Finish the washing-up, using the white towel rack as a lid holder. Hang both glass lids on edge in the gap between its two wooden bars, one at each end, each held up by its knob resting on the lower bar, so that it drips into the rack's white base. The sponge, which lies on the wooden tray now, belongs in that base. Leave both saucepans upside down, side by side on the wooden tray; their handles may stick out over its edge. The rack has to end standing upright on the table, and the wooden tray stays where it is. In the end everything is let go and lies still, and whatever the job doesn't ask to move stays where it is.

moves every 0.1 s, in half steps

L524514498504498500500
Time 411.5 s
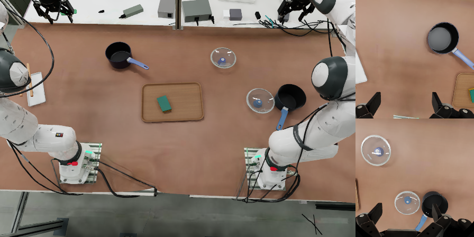C568 R633681447503600494600498506089e629623333 L365684445500600492599500510089e365623332

L546530494506496502500
L570544492510492502500
L584550484514490504500
L588548476516488504500
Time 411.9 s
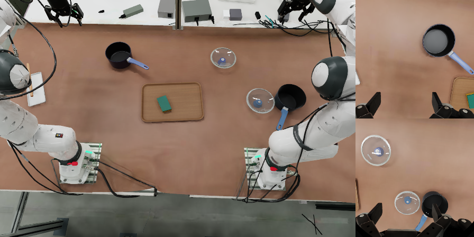C568 R633681447503600494600498506089e629623333 L375692447500600495599501512089e366622331

L564530472512490504500
L558528468514490504500
L556528472514490504500
L564536474516490504500
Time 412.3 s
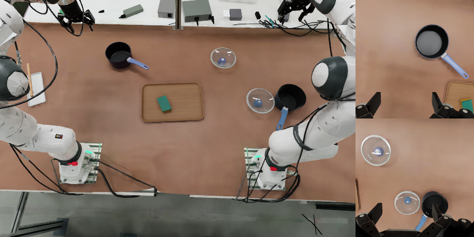C568 R633681447503600494600498506089e629623333 L386698445500600500599500516089e368621327

L552530476514492504500
L556532476514492506500
L558534476516492506500
L564538478518490508500
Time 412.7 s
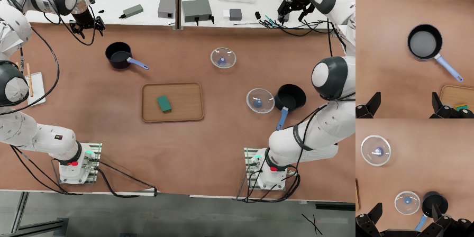C568 R633681447503600494600498506089e629623333 L396704444499600505598500519089e369621325

L552528478514492508500
L552530476514492508500
L554530480516492506500
L562534482518492506500
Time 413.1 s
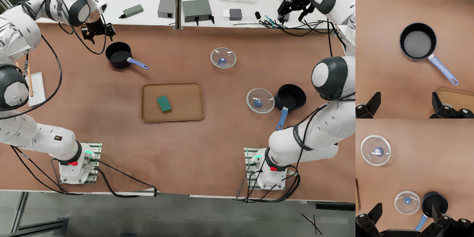C568 R633681447503600494600498506089e629623333 L407711442497599511597501522089e371621323

L550526482516494506500
L552528480516494506500
L556530484516494508500
L564536484518492508500
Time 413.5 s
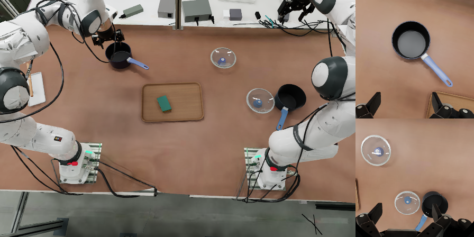C568 R633681447503600494600498506089e629623333 L416717440494598517597501525089e372621323

L554530488516494506500
L558536486516494504500
L558540488516496506500
L566548486518494506500
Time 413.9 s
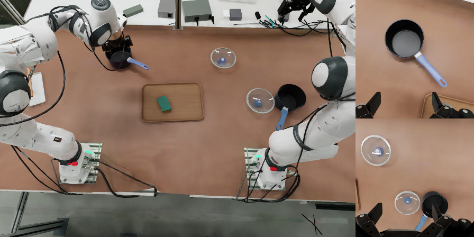C568 R633681447503600494600498506089e629623333 L425722437491597523596502527089e374621323

L556540488514496504500
L560544482514496504500
L558544478514496504500
L562548472518494504500
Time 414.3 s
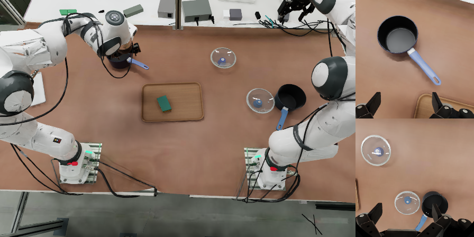C568 R633681447503600494600498506089e629623333 L434729433489595529596503529089e376621325

L554540476514496504500
L554542470514496504500
L554542466514496504500
L558548462518496504500
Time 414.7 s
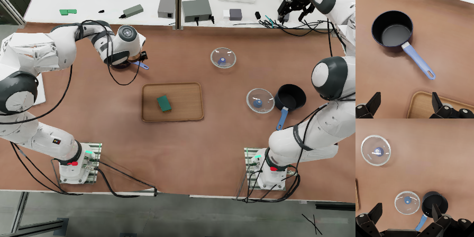C568 R633681447503600494600498506089e629623333 L442736428485593535595503530089e379622327

L550540466514496502500
L552542462514498502500
L550544460514496502500
L554548456516496502500
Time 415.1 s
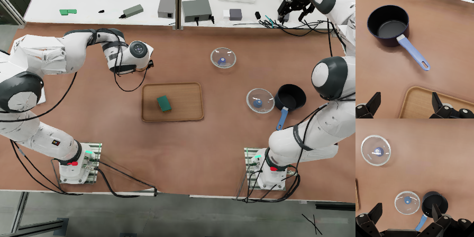C568 R633681447503600494600498506089e629623333 L450742421483590541595503532089e381623329

L546540462514496500500
L548542458514498502500
L548542456514496502500
L550546450516496504500
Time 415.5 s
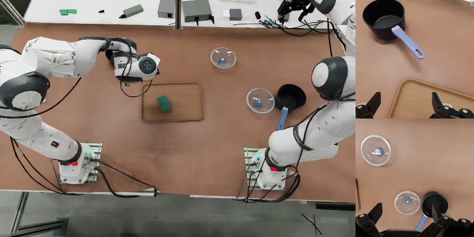C568 R633681447503600494600498506089e629623333 L457749414482587546594502533089e385625332

L540538458512496504500
L544538456514496506500
L546538460516496506500
L554542458518494506500
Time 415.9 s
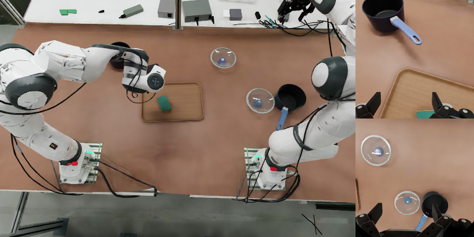C568 R633681447503600494600498506089e629623333 L462756406480584550594502534089e390627334

L550534466514496504500
L554538464514496504500
L556540466516496504500
L560544462518494504500
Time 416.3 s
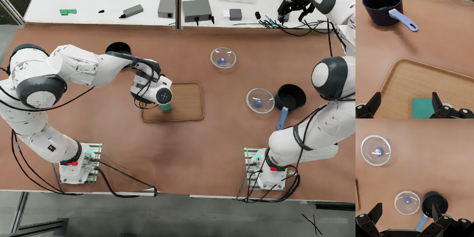C568 R633681447503600494600498506089e629623333 L469762398477581555593502536089e396631337

L554536468516496502500
L556538466516496502500
L554534470516496502500
L550532474514496504500
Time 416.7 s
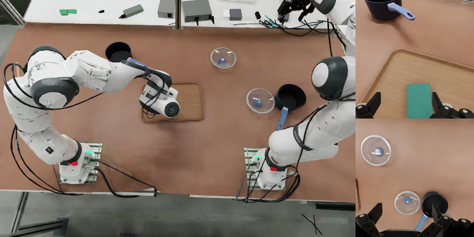C568 R633681447503600494600498506089e629623333 L475768391475577559593502537089e404636339

L548528476514496502500
L542524482512496502500
L536518488512496502500
L530514494510498500500
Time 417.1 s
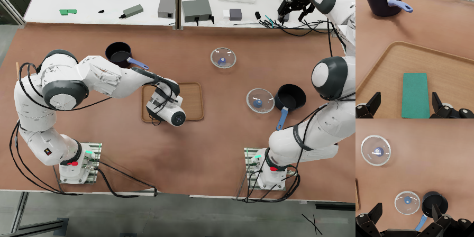C568 R633681447503600494600498506089e629623333 L480773386473575561592502538089e410640340

L526510498510498500500
L524506500510498500500
L522504500510498500500
L522504500510498500500
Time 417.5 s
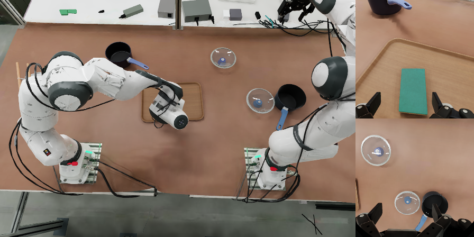C568 R633681447503600494600498506089e629623333 L482774384472574562592502539089e413642340

L522506498510498500500
L518504502510498500500
L516502506508500500500
L512498510508500500500
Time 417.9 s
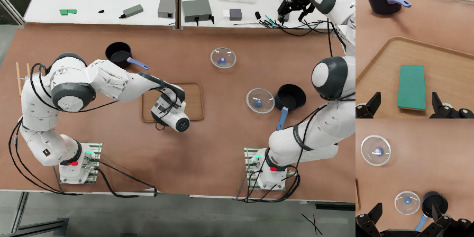C568 R633681447503600494600498506089e629623333 L483776383472573563592502539089e415644340

L510496512508500500500
L510494512508500498500
L510494512508500498500
L508496508
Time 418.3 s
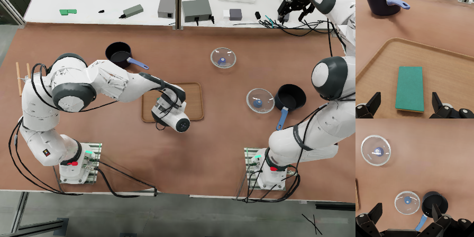C568 R633681447503600494600498506089e629623333 L484775384472572564592501539089e415644340

L506498504
hold
hold
hold
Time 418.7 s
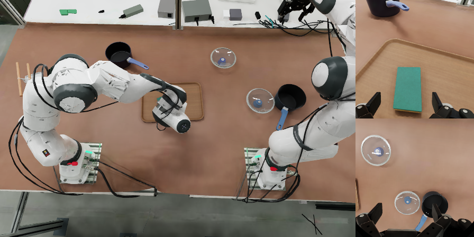C568 R633681447503600494600498506089e629623333 L484775384472571565592500539089e416645340

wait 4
L496516506
L494532512
L490550516498500502500
L490562518
L496562514
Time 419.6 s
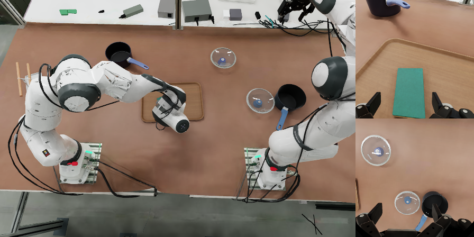C568 R633681447503600494600498506089e629623333 L482779387471569566592501539089e417647341

L500554512
L504544510
L506536508
L506524504
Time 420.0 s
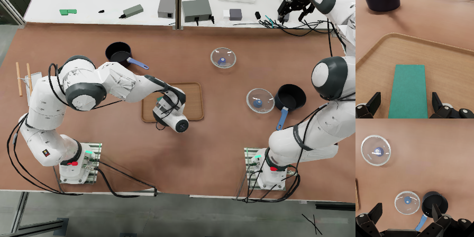C568 R633681447503600494600498506089e629623333 L481787389470569565592502540089e420651344

L508514500
L508508498
L508504496
L508504496498502496460
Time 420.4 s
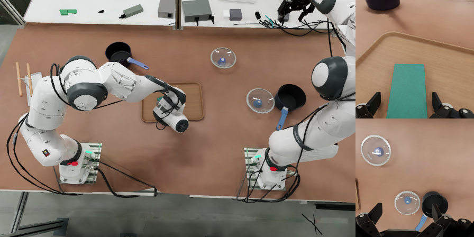C568 R633681447503600494600498506089e629623333 L481788389470570565592502540088e420652345

L506504496498502496460
L504504498498500498460
L500502498498500498460
L496504498498500500460
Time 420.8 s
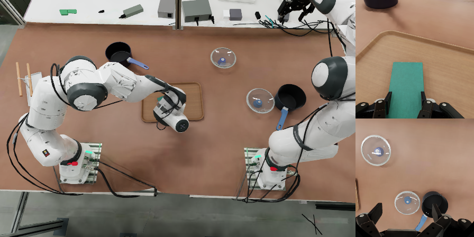C568 R633681447503600494600498506089e629623333 L483788389472570565592500539050e420652344

L492504498498500500460
L492504498498500500460
L492504498498500500460
L492504498
L492504496
L492504496
L492504498
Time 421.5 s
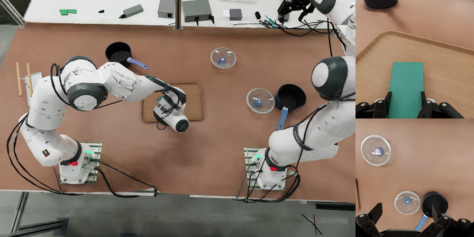C568 R633681447503600494600498506089e629623333 L483788389472570565592500539050e420652344

R496514504504502504460 L492478498
R490530508506502508460 L490452498
R482550512510504516460 L478424502496496498490
R476564510510506522473 L464398506494492498490
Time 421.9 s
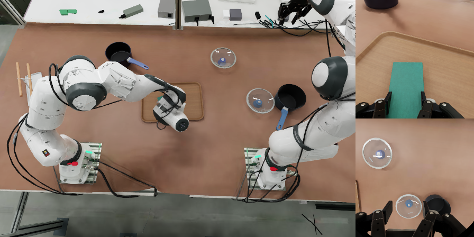C568 R632684449501600496600499506058e629623333 L483786390472571565592499540050e420651344

R480556504510508522487 L460398506494492498490
R482550498508506524500 L440400508492488498490
R482544496508506524500 L424410508490486496490
R480544496508506526500 L410418510488482494490
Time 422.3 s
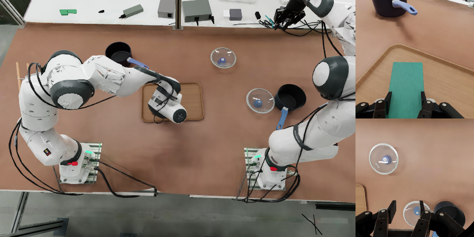C568 R629695452489599499599511501045e629623333 L477774393470573561588497547050e411642342

R484532494508504520500 L422432506488486496490
R484532494508504520500 L418434508488486494490
R480534496508504522500 L416436506488484494490
R478538498508504526500 L408434508486482492490
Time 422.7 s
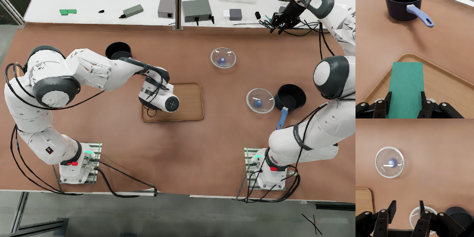C568 R627702453480598501598520498045e630623333 L467768396468578554583496556050e402635339

R484530498506502522500 L422442504490486494490
R486534500506504522500 L418442508490486494490
R484536504508504522500 L412444508490484494490
R480544508508504524500 L404446510488482494490
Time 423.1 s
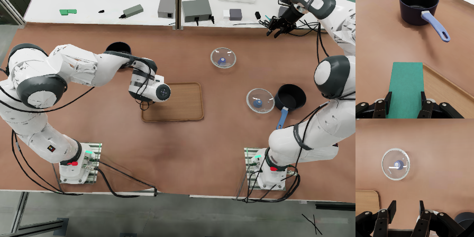C568 R624708453470595504595530496045e631623333 L456763400467582547577495564050e394630336

R484538508506504520500 L418452508490486494490
R486540510506504520500 L414454512490486494490
R484542514506504522500 L410458512490486492490
R482548516506504526500 L402460514488482492490
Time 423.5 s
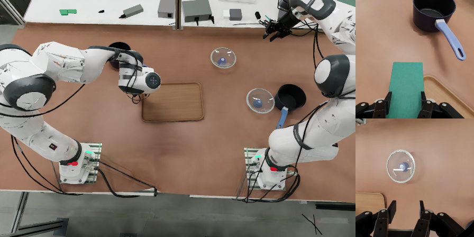C568 R622714454461592506592539495045e631624335 L445759403466585540570495571050e388626332

R486540514506504522500 L416462510490486494490
R488544516506504520500 L414466512490486492490
R486544518506504522500 L412470510490486492490
R482546518506506524500 L404472512488484492490
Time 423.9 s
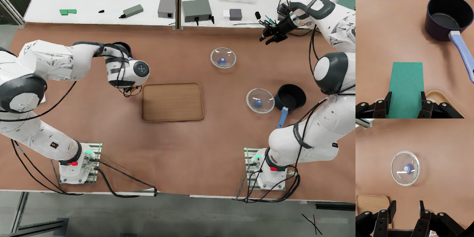C568 R619721455452588508587548493045e632625338 L433757407467589532562495578050e382623329

R486538516506504520500 L418474508490488494490
R488542516506504520500 L416476512492486494490
R484542518506504522500 L416478510492486492490
R482546518508506524500 L408482512490484492490
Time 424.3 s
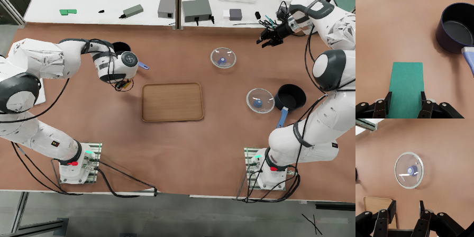C568 R617728457444582510582556491045e634627341 L421757411467591525555496584050e378622327

R486540516506506520500 L422482508492488494490
R486542516506506520500 L418480510492486496490
R482542518506506522500 L418482510492486496490
R478546520508506524500 L412482512492484496490
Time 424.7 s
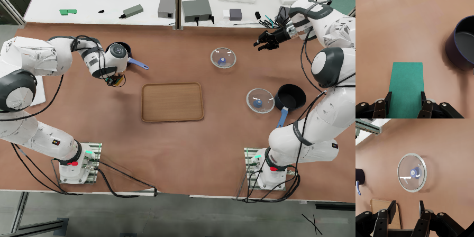C568 R616734458438577512577563490045e635629345 L411757414468592520547497588050e376622326

R484540518508504520500 L426482508494488498490
R484542518508506520500 L424482508494486498490
R484542520508506520500 L422482508494486500490
R480546522508506524500 L414482512494484500490
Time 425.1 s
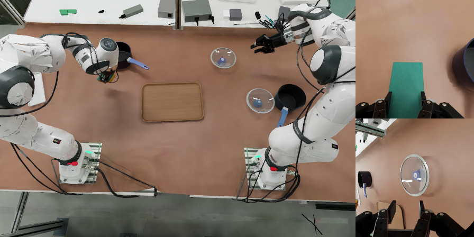C568 R613742460430570515569572489045e637633350 L398757419467593515538499593050e374622327

R484538518506506520500 L426482508494486502490
R484542520506506520500 L424482510494486504490
R484542522506506522500 L422482512492484506490
R482542524508506524500 L414482516492484508490
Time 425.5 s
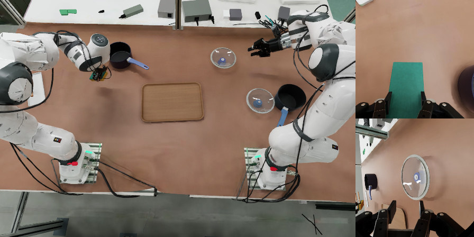C568 R611749460424563518562578488045e639637354 L386756421465593511528500596050e372622328

R484534524508506520500 L428482516492486508490
R484536526508506522500 L426484522494486510490
R482536528508506524500 L422486526494486512490
R480540528508506526500 L412490532494484514490
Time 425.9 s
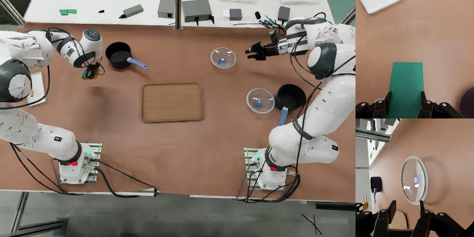C568 R608756462420556521554583487045e642641359 L375755424462592507519501598050e370622329

R484532526506504522500 L426494530494486514490
R486530526506504522500 L422498532494484516490
R486526526508504522500 L420500534494482518490
R484526526508504524500 L410498536496480520490
